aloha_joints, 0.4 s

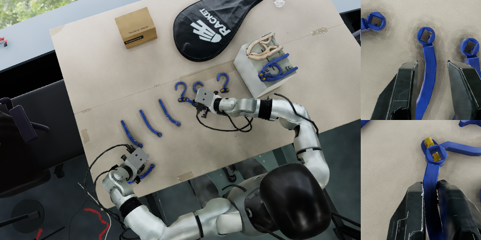R joints -81 -30 75 17 80 30 -9, 366 57 42, 47 60 -65, 79 -61 1, 10. L joints -36 99 -54 22 -45 -6 -66, 229 319 49, 19 -40 -90, -90 -44 1, 21. Camera 172 190 942, 17 -7 -98, -36 -93 0
[-0.634, 1.736, -0.940, 0.385, -0.778, -0.099, -1.147, 0.26, -1.409, -0.517, 1.303, 0.289, 1.400, 0.532, -0.150, 0.13]

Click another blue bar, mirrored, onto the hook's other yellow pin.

[-0.625, 1.715, -0.946, 0.397, -0.766, -0.109, -1.134, 0.27, -1.259, -0.638, 1.195, -0.194, 1.534, 0.624, -0.553, 0.00]
